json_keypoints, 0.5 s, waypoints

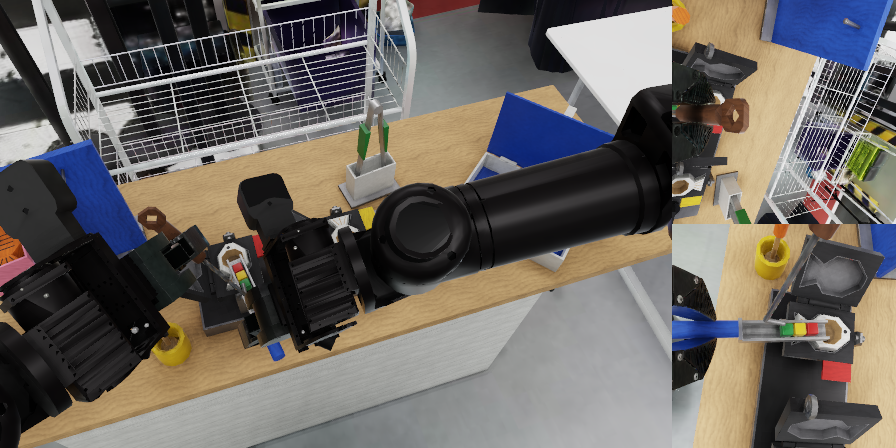R 428 80 214, 28 21 -94, 13 -98 -18, 15. L 511 145 327, 69 -24 -69, 9 -91 41, 16. Camera 155 77 835, 53 -17 -83, -30 -95 0
{"right": {"points": [394.1, 55.7, 326.3, 425.7, 97.5, 216.9, 430.2, 63.4, 210.8]}, "left": {"points": [428.3, 174.6, 408.8, 512.2, 128.9, 334.0, 509.1, 161.9, 319.0]}}

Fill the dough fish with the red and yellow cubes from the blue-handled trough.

{"right": {"points": [394.4, 55.8, 323.9, 427.6, 89.9, 213.3, 430.2, 70.4, 209.9]}, "left": {"points": [432.5, 168.2, 387.7, 515.3, 130.7, 308.7, 513.5, 149.0, 300.7]}}
